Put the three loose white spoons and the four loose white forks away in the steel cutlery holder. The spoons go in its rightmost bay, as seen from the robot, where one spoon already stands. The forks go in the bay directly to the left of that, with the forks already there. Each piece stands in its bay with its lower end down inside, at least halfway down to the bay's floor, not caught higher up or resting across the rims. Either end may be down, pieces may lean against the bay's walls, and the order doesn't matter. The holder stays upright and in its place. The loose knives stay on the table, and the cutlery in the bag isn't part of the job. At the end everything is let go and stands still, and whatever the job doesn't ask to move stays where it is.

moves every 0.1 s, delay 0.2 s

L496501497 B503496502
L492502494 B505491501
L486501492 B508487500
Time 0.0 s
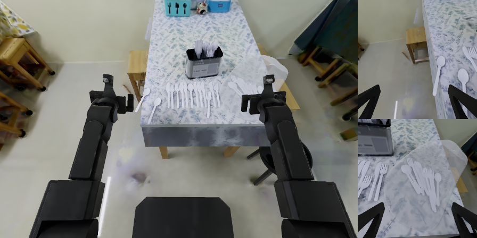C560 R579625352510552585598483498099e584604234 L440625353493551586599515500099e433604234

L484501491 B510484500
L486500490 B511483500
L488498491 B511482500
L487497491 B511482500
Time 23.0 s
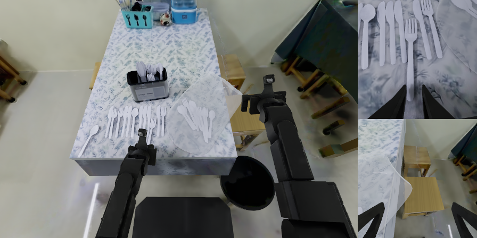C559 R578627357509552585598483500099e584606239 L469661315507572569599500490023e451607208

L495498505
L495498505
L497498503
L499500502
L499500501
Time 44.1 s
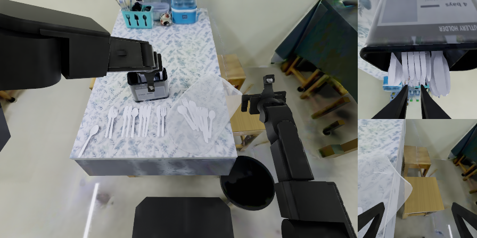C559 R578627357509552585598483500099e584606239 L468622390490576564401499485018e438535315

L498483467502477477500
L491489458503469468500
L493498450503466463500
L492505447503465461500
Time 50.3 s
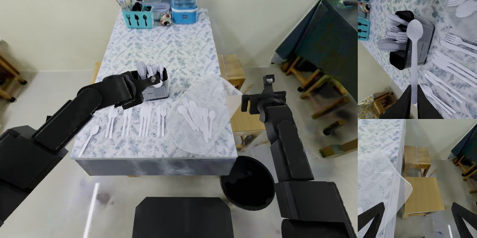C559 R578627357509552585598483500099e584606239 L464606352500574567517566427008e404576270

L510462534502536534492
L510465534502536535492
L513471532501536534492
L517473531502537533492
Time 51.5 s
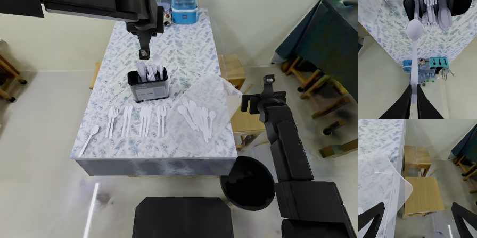C559 R578627357509552585598483500099e584606239 L478579385505574567400501505008e428503312

L499515503
L500508500
L501506498
L501506498
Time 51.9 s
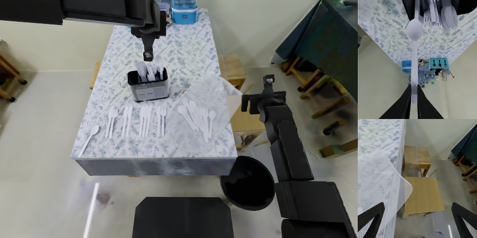C559 R578627357509552585598483500099e584606239 L478584389503574567400501504008e431507314

L501506498
L501506498
L501506497
L501505498
L501503498
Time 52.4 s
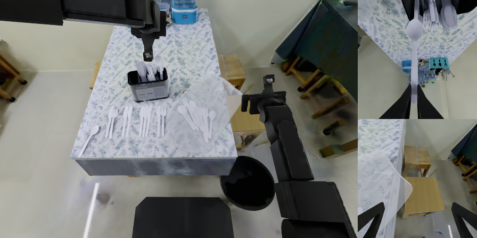C559 R578627357509552585598483500099e584606239 L479584388503574567400501504008e431507314

L501501499
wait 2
L501505501
L502508503
L502512505
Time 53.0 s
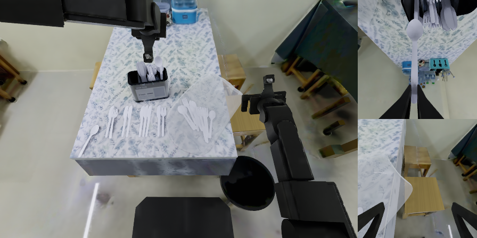C559 R578627357509552585598483500099e584606239 L479585388504574567400500505008e432508314

L501512507
L499512506
L497512504
L496513503
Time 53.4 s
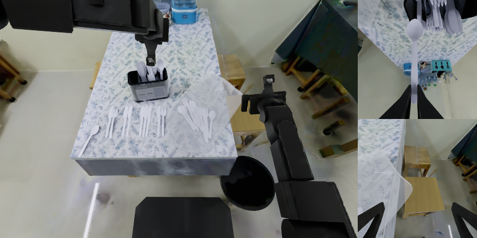C559 R578627357509552585598483500099e584606239 L481590389504575566400500506008e434511315

L496513503e498515500
L498513502e499516500
L499514501
L497513502
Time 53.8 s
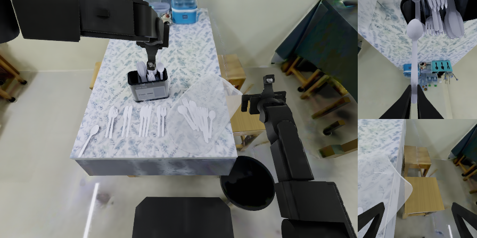C559 R578627357509552585598483500099e584606239 L481595389504575566400500507008e434515315

L497511504
L499514503
L499518503
L498523503
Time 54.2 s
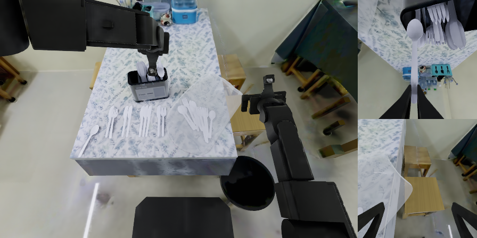C559 R578627357509552585598483500099e584606239 L480600389504575566400500506008e435520315

L497526503
L496528503
L495528503
L495527504
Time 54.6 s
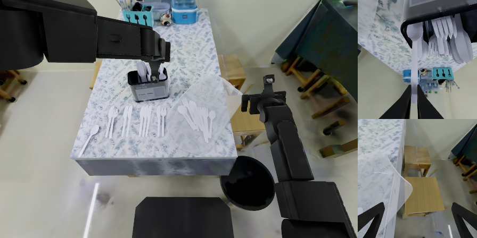C559 R578627357509552585598483500099e584606239 L481611389505575566400501506008e437527316

L495525504
L495520504
L495517503
L495510504
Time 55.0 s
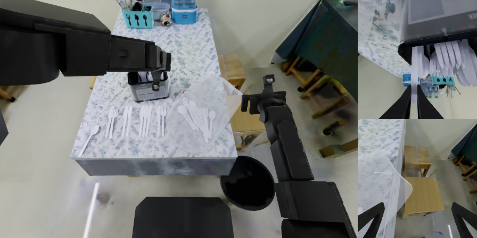C559 R578627357509552585598483500099e584606239 L481621389504576565400501506008e440534315

L496507503
L497502504e498506498
L497500503e497505499
L498501501
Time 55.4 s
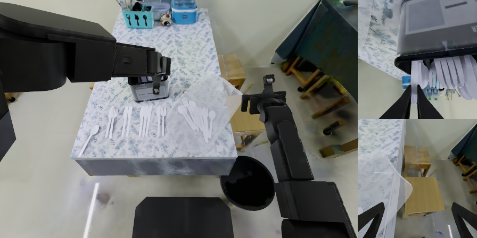C559 R578627357509552585598483500099e584606239 L480624390504575566400500506008e442537315

L496500502
L496499502
L496499502
L496499502
L496499502
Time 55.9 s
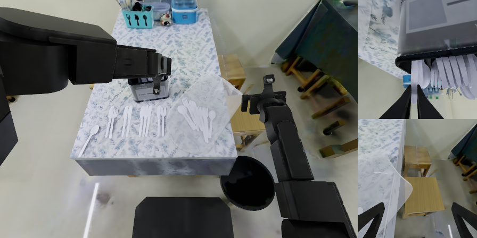C559 R578627357509552585598483500099e584606239 L481624390504575567400500507008e442538315

L497500502
hold
hold
hold
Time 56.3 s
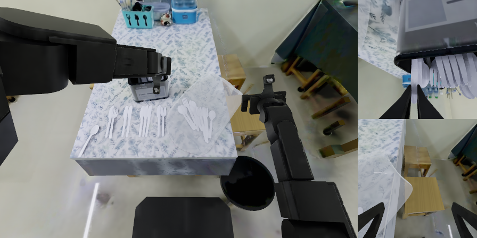C559 R578627357509552585598483500099e584606239 L480624390504574567400500506008e441538315

hold
L500500500500500500514
L500500500500500500512
L498494494500500500510
L496489489
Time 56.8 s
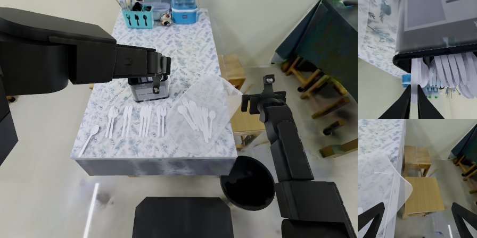C559 R578627357509552585598483500099e584606239 L480624390504574567400500506013e441538315

L489486473
L482480466
L470483454499496491500
L465489446498489485500
